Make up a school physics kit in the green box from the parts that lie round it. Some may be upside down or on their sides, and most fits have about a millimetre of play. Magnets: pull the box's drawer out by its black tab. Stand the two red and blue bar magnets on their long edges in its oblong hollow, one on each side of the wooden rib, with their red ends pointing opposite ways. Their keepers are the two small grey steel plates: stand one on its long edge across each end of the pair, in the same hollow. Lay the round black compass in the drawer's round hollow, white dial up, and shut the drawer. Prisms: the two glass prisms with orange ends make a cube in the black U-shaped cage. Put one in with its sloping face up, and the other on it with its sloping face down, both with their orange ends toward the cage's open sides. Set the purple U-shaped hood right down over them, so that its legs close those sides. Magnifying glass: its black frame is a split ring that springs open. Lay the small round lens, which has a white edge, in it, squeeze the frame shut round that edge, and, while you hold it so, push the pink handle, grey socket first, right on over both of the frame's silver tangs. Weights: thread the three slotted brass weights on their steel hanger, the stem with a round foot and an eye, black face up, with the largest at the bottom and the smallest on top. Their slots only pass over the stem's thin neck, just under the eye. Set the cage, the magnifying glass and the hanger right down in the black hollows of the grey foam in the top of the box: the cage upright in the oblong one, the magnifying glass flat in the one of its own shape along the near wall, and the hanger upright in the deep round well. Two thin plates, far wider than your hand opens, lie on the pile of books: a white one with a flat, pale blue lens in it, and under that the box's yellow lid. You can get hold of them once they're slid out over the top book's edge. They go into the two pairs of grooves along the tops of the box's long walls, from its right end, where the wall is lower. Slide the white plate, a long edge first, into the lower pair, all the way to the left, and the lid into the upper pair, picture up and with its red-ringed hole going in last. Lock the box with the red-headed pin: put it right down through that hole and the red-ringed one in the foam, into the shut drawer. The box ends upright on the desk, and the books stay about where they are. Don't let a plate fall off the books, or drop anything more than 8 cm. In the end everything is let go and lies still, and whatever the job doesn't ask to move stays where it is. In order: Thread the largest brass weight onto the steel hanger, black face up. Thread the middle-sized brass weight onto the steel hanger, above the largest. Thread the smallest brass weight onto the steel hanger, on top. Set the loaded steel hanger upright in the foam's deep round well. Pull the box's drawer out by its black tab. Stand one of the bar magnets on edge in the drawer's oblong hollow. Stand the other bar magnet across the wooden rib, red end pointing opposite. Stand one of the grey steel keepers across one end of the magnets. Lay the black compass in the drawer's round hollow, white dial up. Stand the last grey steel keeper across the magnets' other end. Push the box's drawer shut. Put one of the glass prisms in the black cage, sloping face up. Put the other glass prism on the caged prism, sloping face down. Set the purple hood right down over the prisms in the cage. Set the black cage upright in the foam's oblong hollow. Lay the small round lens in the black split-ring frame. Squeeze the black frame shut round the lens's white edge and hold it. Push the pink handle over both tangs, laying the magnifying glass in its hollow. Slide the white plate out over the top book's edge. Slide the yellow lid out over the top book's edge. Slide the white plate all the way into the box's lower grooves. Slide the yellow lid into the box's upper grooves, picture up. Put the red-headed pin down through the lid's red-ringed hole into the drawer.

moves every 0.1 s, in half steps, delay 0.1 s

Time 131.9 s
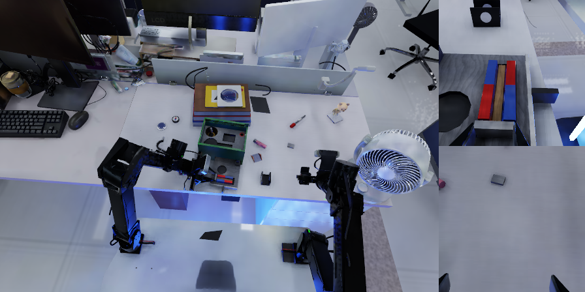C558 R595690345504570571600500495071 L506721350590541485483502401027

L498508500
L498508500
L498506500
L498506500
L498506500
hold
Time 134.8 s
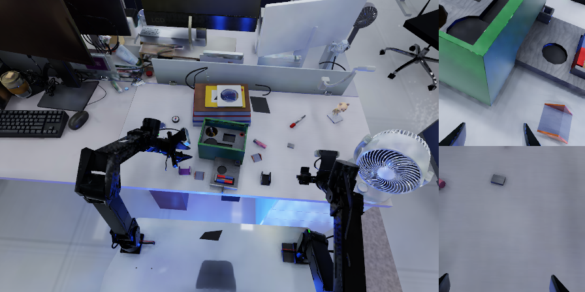C558 R595690345504570571600500495071 L479710373576563516526493404041

L465498560495476512508
L467496556497478512500
L469498556497478512500
L467502562495476512500
L469500560497478510500
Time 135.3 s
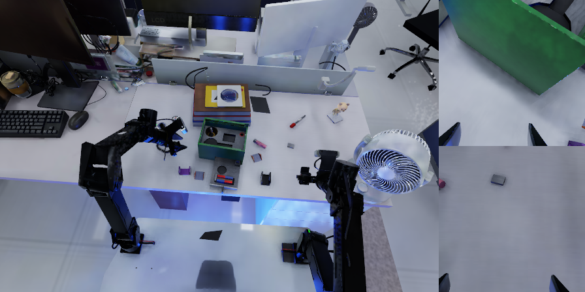C558 R595690345504570571600500495071 L472711385565571525543492410048

L469500562497476510500
L469502568495476512500
L469504566497476512500
L469506566497478512500
L472506570497476512500
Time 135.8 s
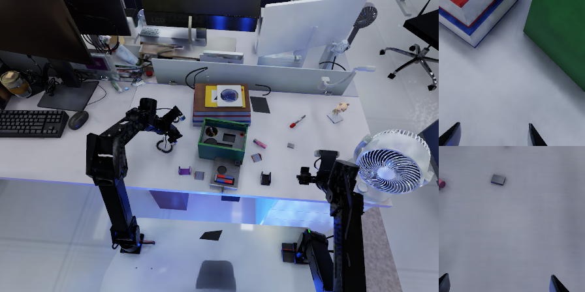C558 R595690345504570571600500495071 L465713401552579532559494419048

L473504565497478510500
L475506563497480510500
L479508561498482508500
L483508555498484508500
L486504545498486506500
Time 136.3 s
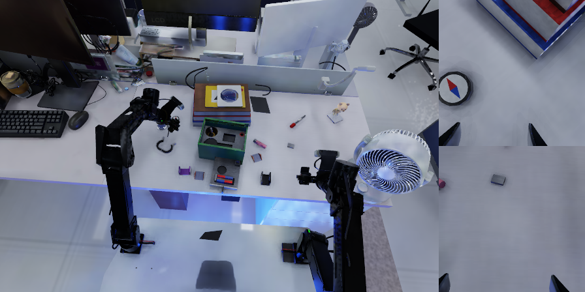C558 R595690345504570571600500495071 L460717415540584536571497430048

L491498526500492504500
L495496522502494502500
L495496524502494502500
L495498526502494504500
L495498522502494504500
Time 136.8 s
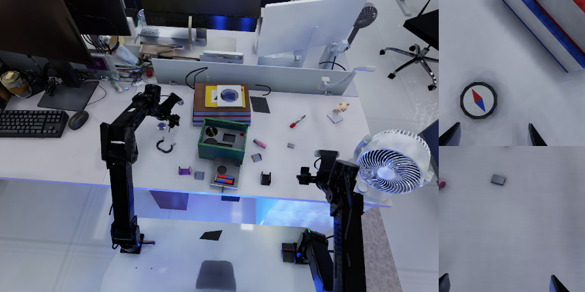C558 R595690345504570571600500495071 L457719422534586537576498435048

L495496520502494502500
L497494520
L497494520502496502500
L497496518502496502500
L499494514
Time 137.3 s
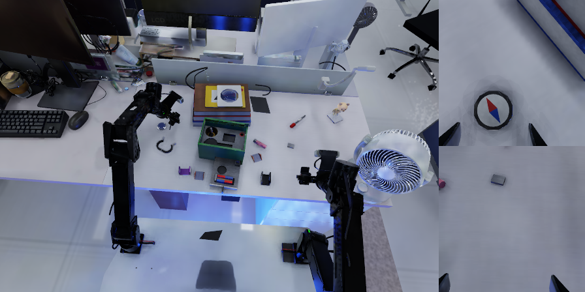C558 R595690345504570571600500495071 L456720425531587538577499437048

L500492508
L500490506
L500490506
L500490508
L500490506
L500492506
L500494504
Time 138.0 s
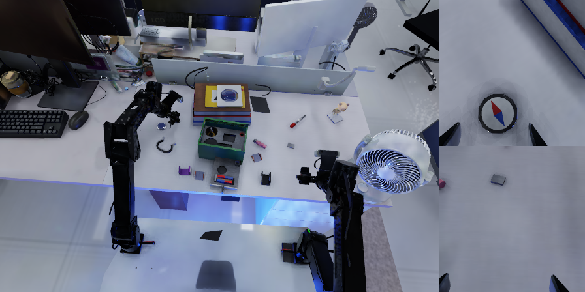C558 R595690345504570571600500495071 L456720426531587538578499438048

L500494504
L500494504
L500496502
L500496502
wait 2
L504508502
L506518504500498500500
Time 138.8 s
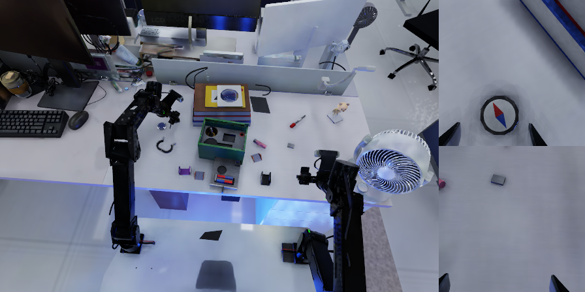C558 R595690345504570571600500495071 L456720427531587539578500438048

L506522506
L506526502
L504528500
L504528500
L504528502
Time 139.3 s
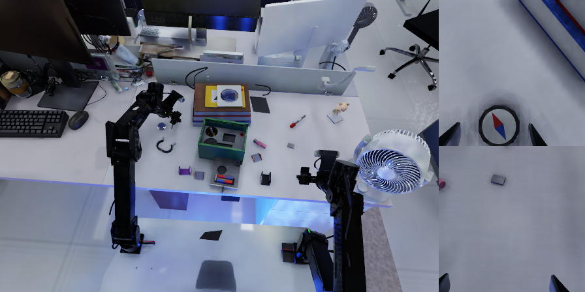C558 R595690345504570571600500495071 L457722428530586540579501438048

L504528502
L502522500
L502512500
L502510498
L502510498
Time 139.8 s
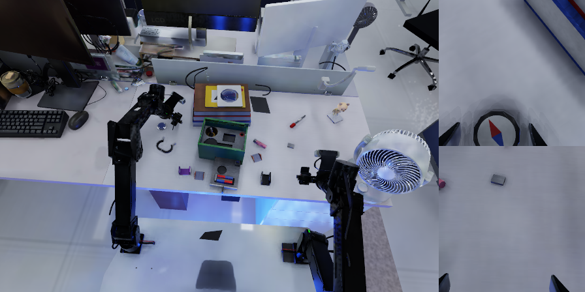C558 R595690345504570571600500495071 L458725429530587540579501438048

L500510498
L500510498498500500493
L500508498498500500492
L500506498498500500495
hold
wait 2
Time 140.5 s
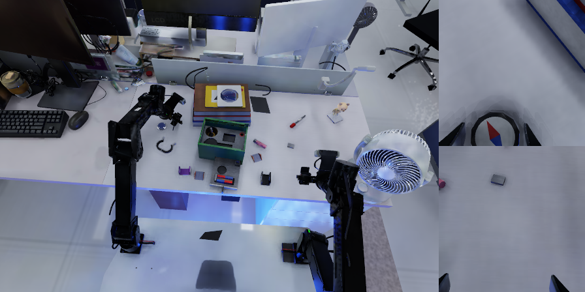C558 R595690345504570571600500495071 L458726429530587539579500438042

L500500498500500500484
L500500500500500500484
L500500500500500500491
L500500500500500500493
L500500500500500500493
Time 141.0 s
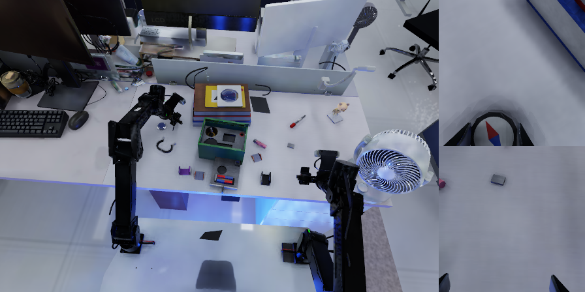C558 R595690345504570571600500495071 L458726428530587539579500438033

L500500500500500500493
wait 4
L502468494
L503434486
L510412459
L515402441
L520416425
L520426419
